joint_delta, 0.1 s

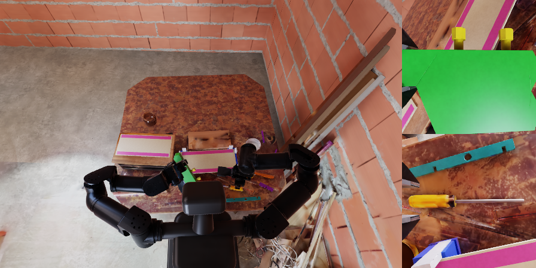R joints -97 -54 109 -135 -94 77 -11, 267 -213 101, -1 -1 -100, 97 -22 -1, 35. L joints -73 60 -98 -149 -57 29 -79, 367 106 201, 60 -13 -79, -28 89 -36, 40. Camera -90 4 1328, 49 -1 -87, -4 -100 -1

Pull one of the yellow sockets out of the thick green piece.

R500500500500500500500501 L477487480505461431481460
